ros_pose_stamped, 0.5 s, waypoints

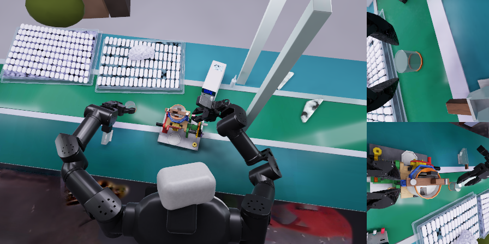R 516 -32 185, 15 59 -79, 98 -21 3, 18. L 603 363 70, 49 -19 -85, 36 93 0, 76. Camera 49 -5 1389, 34 2 -94, 5 -100 0
right_pose: {position: {x: 0.5160, y: -0.0316, z: 0.1850}, orientation: {x: -0.733, y: -0.599, z: -0.258, w: 0.193}}
right_gripper: {position: 0.0185}
left_pose: {position: {x: 0.6031, y: 0.3633, z: 0.0696}, orientation: {x: 0.174, y: 0.947, z: -0.049, w: 0.266}}
left_gripper: {position: 0.0763}

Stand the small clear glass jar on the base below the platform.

right_pose: {position: {x: 0.5160, y: -0.0315, z: 0.1850}, orientation: {x: -0.733, y: -0.599, z: -0.257, w: 0.192}}
right_gripper: {position: 0.0189}
left_pose: {position: {x: 0.6161, y: 0.3581, z: 0.0374}, orientation: {x: 0.175, y: 0.945, z: -0.046, w: 0.272}}
left_gripper: {position: 0.0764}
